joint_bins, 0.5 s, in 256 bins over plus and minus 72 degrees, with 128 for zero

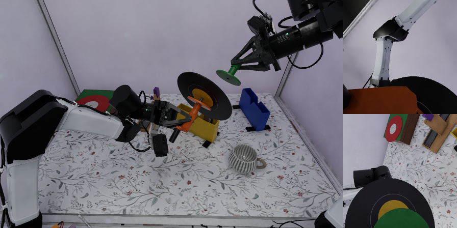R joints 24 94 127 -76 -38 29, 306 -160 422, 26 79 -55, 30 -61 -73, 20. L joints -45 114 68 73 69 105, 224 -34 300, -42 -89 17, 53 -40 -75, 20. Camera -166 -6 654, 76 3 -65, 3 -100 -2

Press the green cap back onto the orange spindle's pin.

128 128 127 129 129 128 0 125 131 132 129 129 127 0
